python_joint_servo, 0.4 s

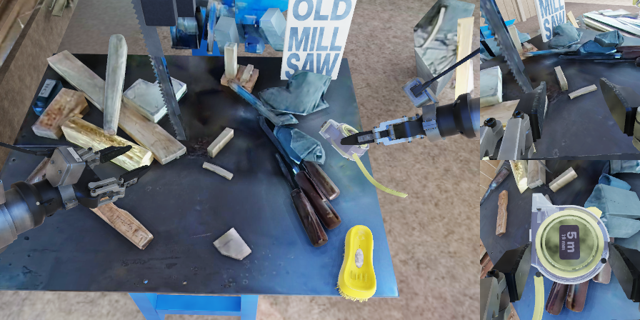R joints 60 53 -119 72 129 -29 -46, 631 -107 156, 22 77 -60, 57 -60 -56, 65. L joints -49 -9 97 -97 -79 -6 29, 582 270 158, 68 -67 -31, -72 -69 -7, 49. Camera 177 88 710, 59 1 -81, 1 -100 0
right.servo_j([1.039, 0.928, -2.073, 1.248, 2.243, -0.512, -0.794])
right.gripper.move(0.065)
left.servo_j([-0.859, -0.163, 1.695, -1.689, -1.384, -0.097, 0.508])
left.gripper.move(0.049)

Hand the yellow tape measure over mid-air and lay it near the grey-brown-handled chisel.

right.servo_j([1.051, 0.909, -2.085, 1.271, 2.319, -0.541, -0.869])
right.gripper.move(0.024)
left.servo_j([-0.836, -0.148, 1.700, -1.779, -1.357, -0.209, 0.482])
left.gripper.move(0.059)
